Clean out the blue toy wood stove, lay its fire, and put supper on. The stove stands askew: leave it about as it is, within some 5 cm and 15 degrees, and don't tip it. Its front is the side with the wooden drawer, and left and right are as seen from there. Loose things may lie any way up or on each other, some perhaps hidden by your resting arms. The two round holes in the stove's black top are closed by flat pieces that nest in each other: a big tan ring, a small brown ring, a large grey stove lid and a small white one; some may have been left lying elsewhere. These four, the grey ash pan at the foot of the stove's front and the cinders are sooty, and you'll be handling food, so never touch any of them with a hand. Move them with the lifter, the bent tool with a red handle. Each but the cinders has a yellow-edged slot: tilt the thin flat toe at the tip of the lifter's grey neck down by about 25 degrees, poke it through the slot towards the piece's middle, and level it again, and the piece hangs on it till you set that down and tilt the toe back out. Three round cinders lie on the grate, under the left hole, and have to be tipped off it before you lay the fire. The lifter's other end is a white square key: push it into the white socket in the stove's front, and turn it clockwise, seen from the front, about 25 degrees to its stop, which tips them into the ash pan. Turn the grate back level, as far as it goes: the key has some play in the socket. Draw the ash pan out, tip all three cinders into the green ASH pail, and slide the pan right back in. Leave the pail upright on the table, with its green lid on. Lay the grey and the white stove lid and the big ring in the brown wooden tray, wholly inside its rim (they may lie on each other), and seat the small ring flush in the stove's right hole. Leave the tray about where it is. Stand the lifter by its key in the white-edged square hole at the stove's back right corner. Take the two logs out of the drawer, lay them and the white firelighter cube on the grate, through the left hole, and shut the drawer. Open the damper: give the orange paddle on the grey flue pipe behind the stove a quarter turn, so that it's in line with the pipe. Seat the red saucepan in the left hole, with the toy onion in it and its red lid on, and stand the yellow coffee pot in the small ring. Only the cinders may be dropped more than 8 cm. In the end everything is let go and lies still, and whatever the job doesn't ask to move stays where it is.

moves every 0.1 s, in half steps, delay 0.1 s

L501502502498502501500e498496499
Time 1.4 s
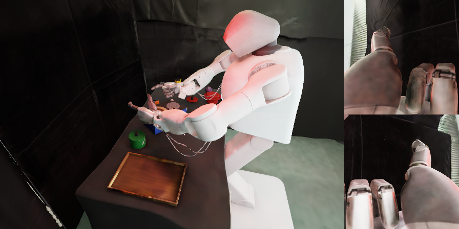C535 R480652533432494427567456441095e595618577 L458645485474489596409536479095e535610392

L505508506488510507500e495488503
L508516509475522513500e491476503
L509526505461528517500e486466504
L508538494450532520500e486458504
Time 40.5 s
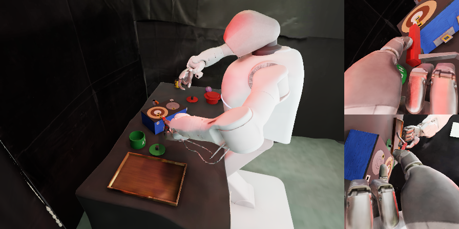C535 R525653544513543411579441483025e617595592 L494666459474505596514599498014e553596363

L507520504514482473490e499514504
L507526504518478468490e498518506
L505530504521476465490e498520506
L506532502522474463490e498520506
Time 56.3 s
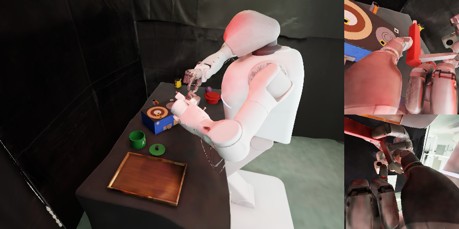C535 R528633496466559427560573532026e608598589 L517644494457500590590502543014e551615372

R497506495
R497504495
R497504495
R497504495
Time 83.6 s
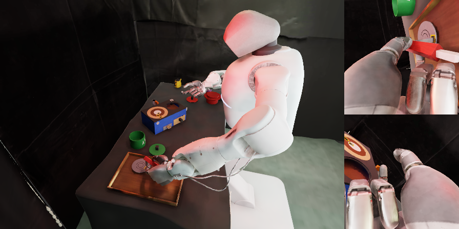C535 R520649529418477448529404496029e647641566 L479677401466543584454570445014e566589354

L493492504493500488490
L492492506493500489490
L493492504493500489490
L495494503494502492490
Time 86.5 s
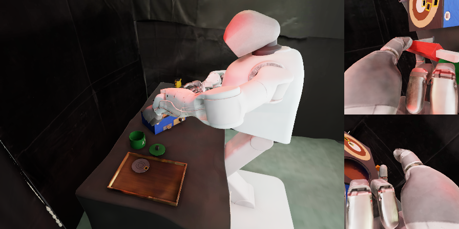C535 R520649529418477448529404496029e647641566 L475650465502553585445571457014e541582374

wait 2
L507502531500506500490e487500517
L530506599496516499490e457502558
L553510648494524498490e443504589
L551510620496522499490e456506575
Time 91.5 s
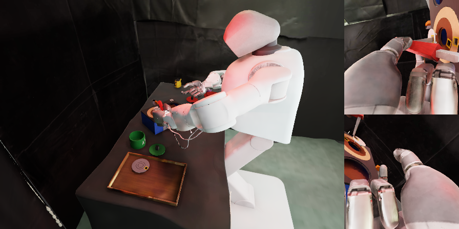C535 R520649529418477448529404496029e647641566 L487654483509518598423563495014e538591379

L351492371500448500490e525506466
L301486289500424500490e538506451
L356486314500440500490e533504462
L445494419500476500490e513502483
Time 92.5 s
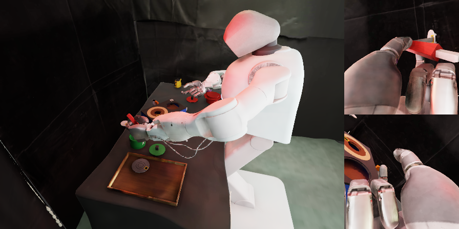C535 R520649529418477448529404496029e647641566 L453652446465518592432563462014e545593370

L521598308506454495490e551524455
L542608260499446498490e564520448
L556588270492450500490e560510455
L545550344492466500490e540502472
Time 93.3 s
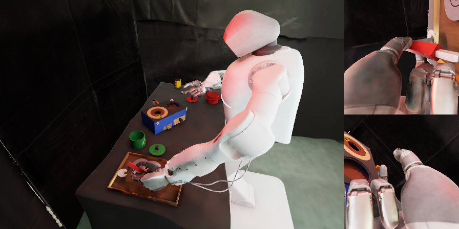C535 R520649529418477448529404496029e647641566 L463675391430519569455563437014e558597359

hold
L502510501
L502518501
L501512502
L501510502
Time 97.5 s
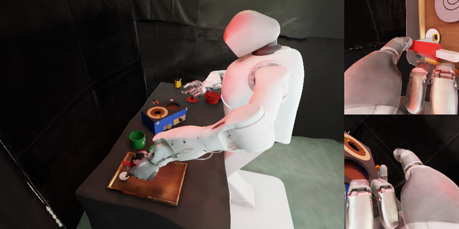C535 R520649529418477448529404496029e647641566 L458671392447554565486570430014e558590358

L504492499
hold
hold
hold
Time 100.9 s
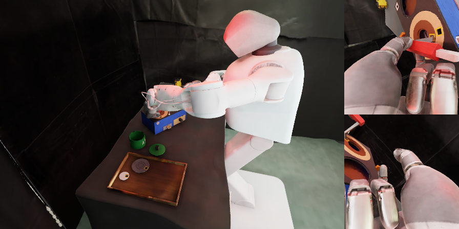C535 R520649529418477448529404496029e647641566 L481654483540557572429569484014e532584388

L500508494514500502490e504498495
L501508490514500502490e504498493
L500504494516500503490
L502508492516500501490
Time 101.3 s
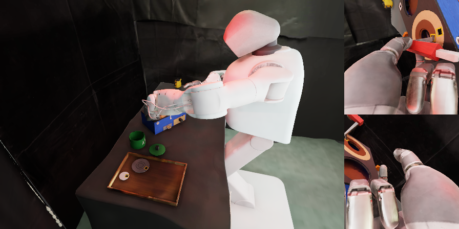C535 R520649529418477448529404496029e647641566 L481656482539550577428569491014e532585387

L501508490516500503490
L501508490516500503490
L501508490516500503490
L503508490516500503490
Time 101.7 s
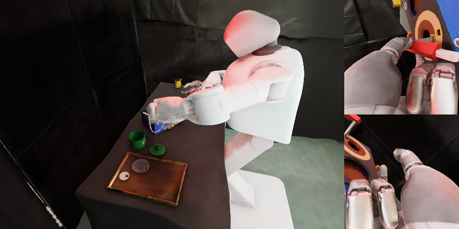C535 R520649529418477448529404496029e647641566 L482657480538541583427568500014e534588384

L503508490516500503490
L500508492516500503490
L500510492516500501490
L502510492514500502490
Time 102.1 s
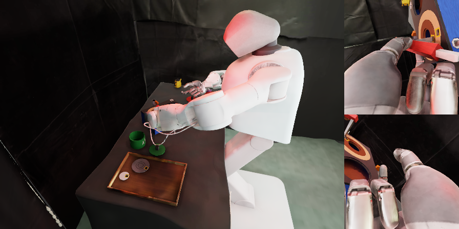C535 R520649529418477448529404496029e647641566 L482659478538531587426566509014e535592383

L502508492514500502490
L502506494512500502490
L501506496510500501490
L501498496508500500490
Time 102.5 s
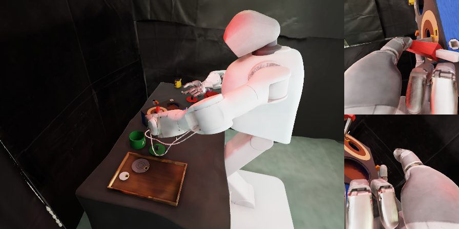C535 R520649529418477448529404496029e647641566 L482661477537523590425564515014e536595382

L501492496508500500490
L499486498
L500484500
L500482500
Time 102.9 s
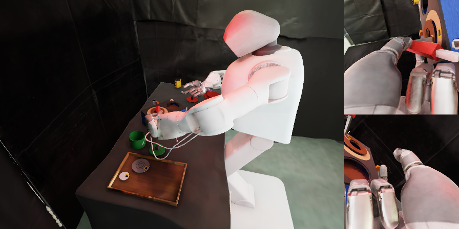C535 R520649529418477448529404496029e647641566 L483659476537519591424563518014e536596382

L498482499
L498482499
L500482500
L500490500
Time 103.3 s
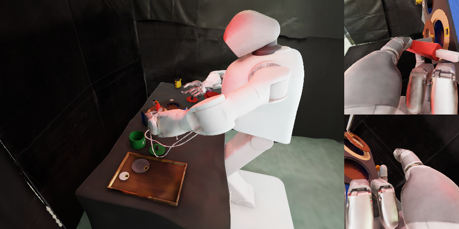C535 R520649529418477448529404496029e647641566 L483655476537519591424563518014e537594380

L498496501
hold
hold
hold
L517490534492514498490e488494517
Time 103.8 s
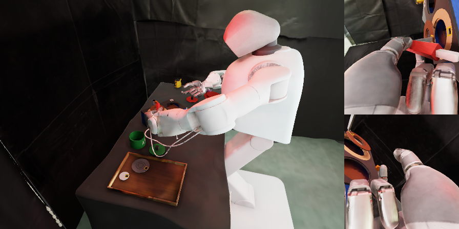C535 R520649529418477448529404496029e647641566 L482654476537519591424563518014e536593381

L559476600476544497490e466480557
L590464630464564502490e452468588
L574472594469552507490e465470573
L533488537488522505490e486488531
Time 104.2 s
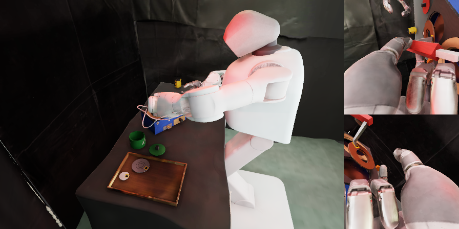C535 R520649529418477448529404496029e647641566 L495649495564534569432568529014e531590391

L505500506
hold
hold
hold
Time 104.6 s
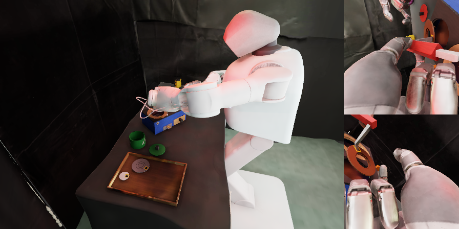C535 R520649529418477448529404496029e647641566 L497649498567537564433568530014e529588395

L502506501
L502512501500498500490
L502514501
L502514499500498500490
L500512500
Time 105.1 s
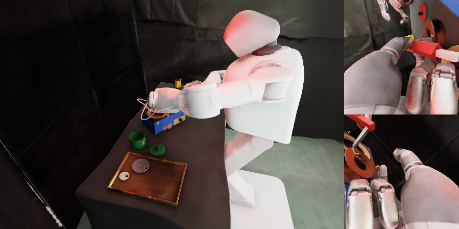C535 R520649529418477448529404496029e647641566 L498651498566537565433568530014e529589395

L500510500
L500508500
L498508499
L498508499
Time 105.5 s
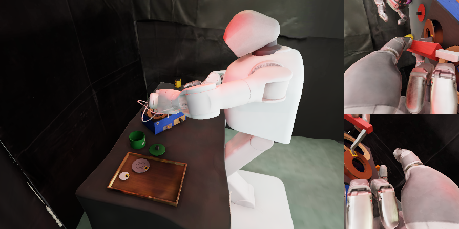C535 R520649529418477448529404496029e647641566 L498653498566537565433568530014e529590395

L500508500
L501506502
L503502505
L503500505
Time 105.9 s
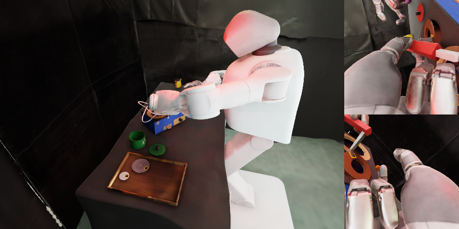C535 R520649529418477448529404496029e647641566 L498654498566537565433568530014e529591396

L501500504
L500500506
L500500506
L499504502
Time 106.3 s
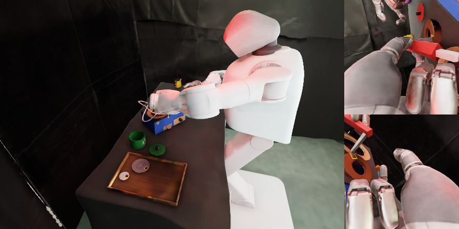C535 R520649529418477448529404496029e647641566 L498654499566537565433568530014e529591396

L500506500
L500506500
L498508499
L499508498
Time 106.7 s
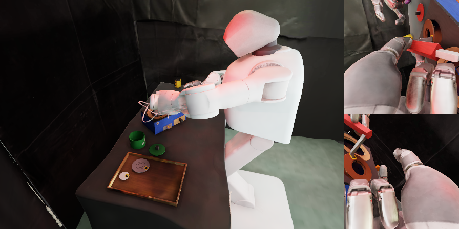C535 R520649529418477448529404496029e647641566 L498655500566537565433568530014e529591397

L501506498
L498506499500502500490
L498508499
L501508498
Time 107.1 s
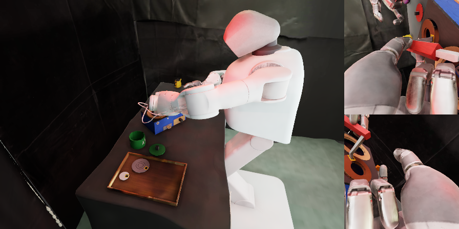C535 R520649529418477448529404496029e647641566 L498656499566537565433568530014e528592398

L501508498
L499508498502502501490
L498506499
hold
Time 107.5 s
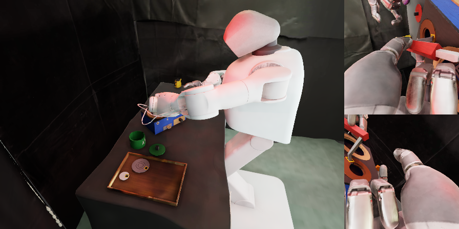C535 R520649529418477448529404496029e647641566 L497658499567536565433568531014e528593398

hold
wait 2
L501498502491500501490
L502494507484500504490
L501490509484500505490
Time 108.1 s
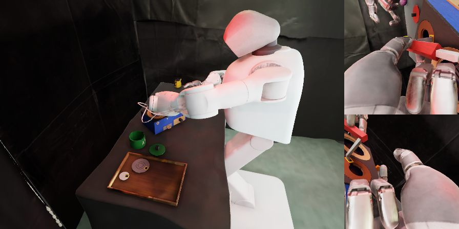C535 R520649529418477448529404496029e647641566 L498658499567540563433568528014e528592399

L501492509484500504490
L501492509484500504490
L501492509484500505490
L500490508486500504490
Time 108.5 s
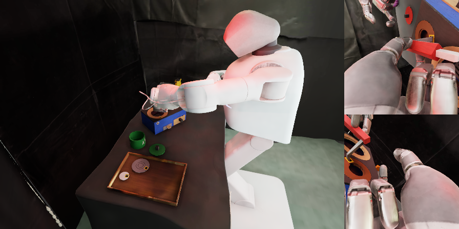C535 R520649529418477448529404496029e647641566 L498656501565550557430569520014e527588401

L500492506489500503490
L501492504489500503490
L501492504489500503490
L499492502
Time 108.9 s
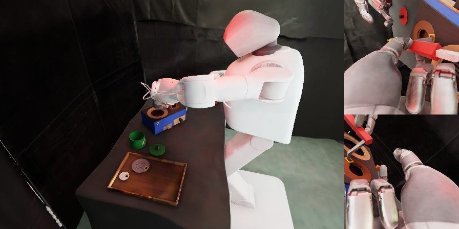C535 R520649529418477448529404496029e647641566 L498655502564556552429569513014e527584403

L500490500
L499486496502498499490e501482496
L497484491507498498490e502480492
L495482490507500498490
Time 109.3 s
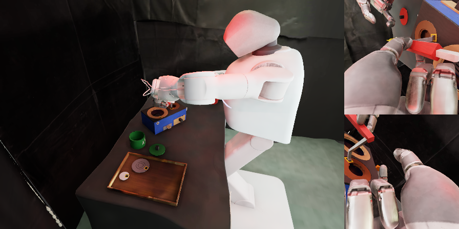C535 R520649529418477448529404496029e647641566 L499652502564556552429569513014e527582403

L497482491507500498490
L497490495
hold
hold
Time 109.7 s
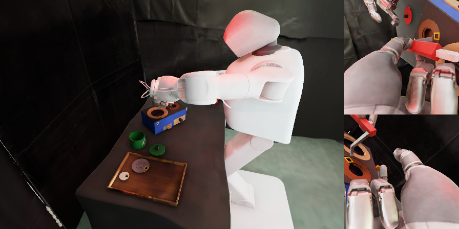C535 R520649529418477448529404496029e647641566 L498650500565554554430569516014e527581401

hold
L497498497499496502490e502498494
L487500488499486502490e505496483
L475502473499472504490e510496467
L466504460497460503490e517496453
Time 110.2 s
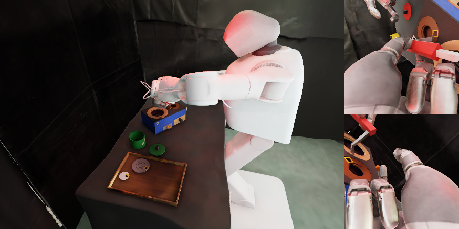C535 R520649529418477448529404496029e647641566 L496650499559555559428568510014e528580398

L465502450498452501490e521496446
L470502441496450499490e523496444
L475502438497452497490e526496447
L482502442497456497490e525498453
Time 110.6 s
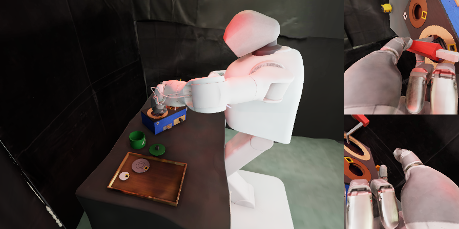C535 R520649529418477448529404496029e647641566 L489651487535556575429568482014e533579387

L489502453497466497490e521500465
L495500469499480498490e513500479
L500500487499492498490e505498491
hold
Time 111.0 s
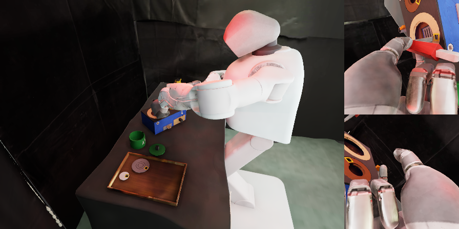C535 R520649529418477448529404496029e647641566 L488651479520557580435569467014e536579381

hold
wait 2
L500506500
L500510500
L500510500
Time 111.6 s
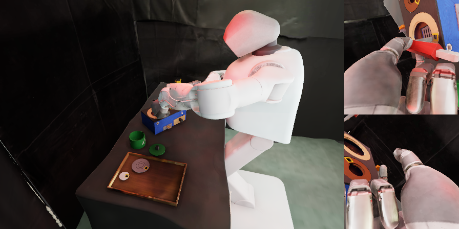C535 R520649529418477448529404496029e647641566 L488652479520557579436569466014e536579381

L500510500e494482513
L498510499e493476515
L498504501
L499506502
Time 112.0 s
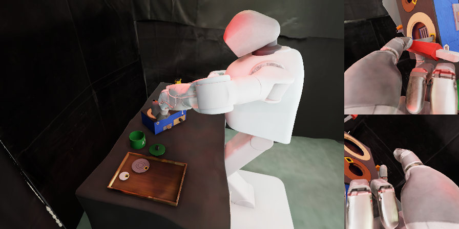C535 R520649529418477448529404496029e647641566 L488654479520557579436569466014e535577383

L499506502
L501508498507502504490e499492502
L502508494513502506490e504498493
L502504492515500507490
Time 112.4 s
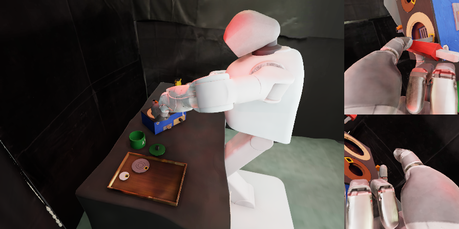C535 R520649529418477448529404496029e647641566 L488655479519555581434569469014e535577383

L505508491515500507490
L503508490515500507490
L503508490515500507490
L505508491515500507490
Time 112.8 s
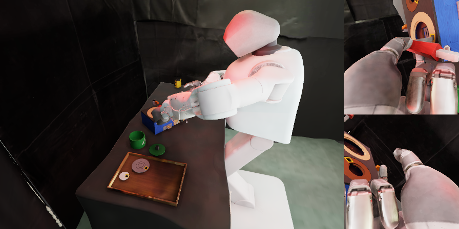C535 R520649529418477448529404496029e647641566 L488657477517546587431569477014e537580379

L504508493515500507490
L502508492515500507490
L503508490515500507490
L505510491515500507490
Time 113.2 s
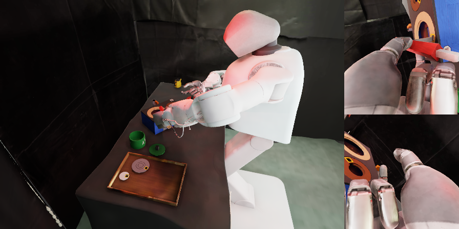C535 R520649529418477448529404496029e647641566 L489658475514536592427567485014e539584377

L504510493515500507490
L504508493515500505490
L502508492513500504490
L502508492511500505490
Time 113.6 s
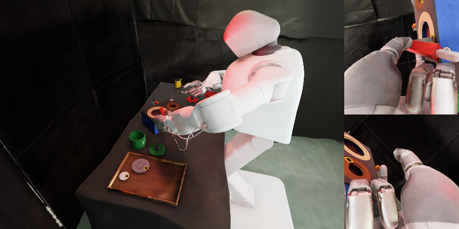C535 R520649529418477448529404496029e647641566 L490660474513526596424565492014e540588375

L504506495509500505490
L501498496508500502490
L501492496506500502490
L501486496
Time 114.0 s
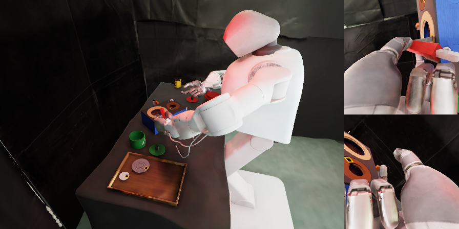C535 R520649529418477448529404496029e647641566 L490660473512520597423563496014e540590375

L501484498
L500482500
L500482500
L498482499
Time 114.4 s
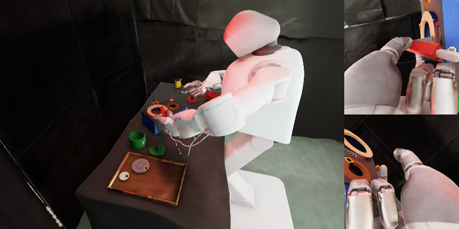C535 R520649529418477448529404496029e647641566 L490657473512520597423563497014e541589373

L498482499
L500490500
hold
hold
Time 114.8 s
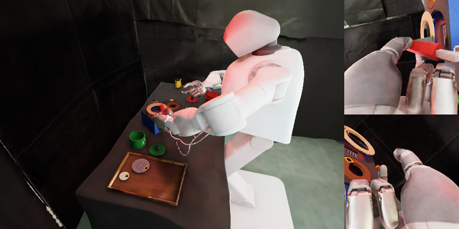C535 R520649529418477448529404496029e647641566 L490654473512520597422563497014e543588372

hold
L492490479e512496487
L479468433e540488458
L474454400e562484440
L481464417e552490453
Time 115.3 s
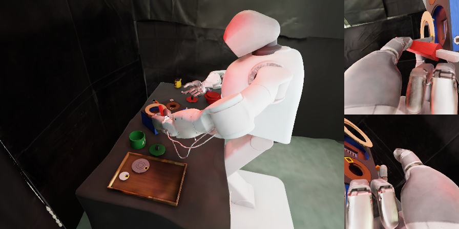C535 R520649529418477448529404496029e647641566 L488650463513520597422563497014e547587367

L492486464e522496482
L500498494
hold
hold
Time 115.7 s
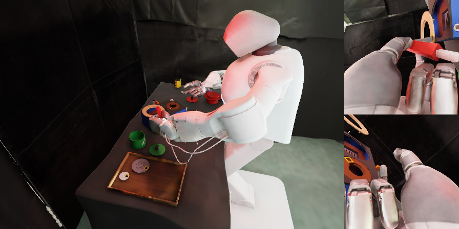C535 R520649529418477448529404496029e647641566 L486647456512520597422563497014e553585362

hold
L498506485500496500490e506502495
L497520447500488500490e524504482
L500536398499480502490e548506467
L510550357499472502490e572508457
L528560333500466500490e589510454
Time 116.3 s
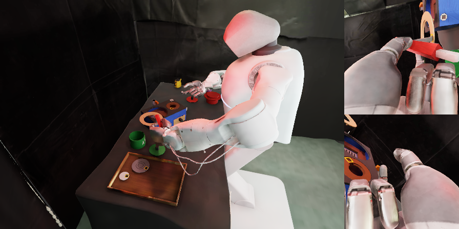C535 R520649529418477448529404496029e647641566 L487653440501520598423562488014e561586357

L554566324498462499490e603510456
L578566327498462499490e611508465
L594562343501464498490e614512474
L595546374502468501490e607512487
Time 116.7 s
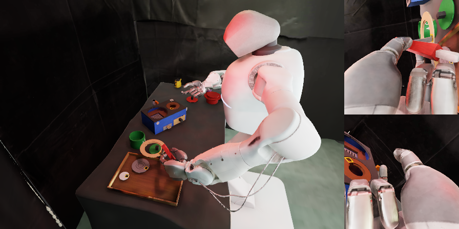C535 R520649529418477448529404496029e647641566 L500667402474521594429562467014e583588349

L595540401500472500490e592506495
L577530432501478498490e569504500
L547518462501488498490e541502502
L517504486e515502500
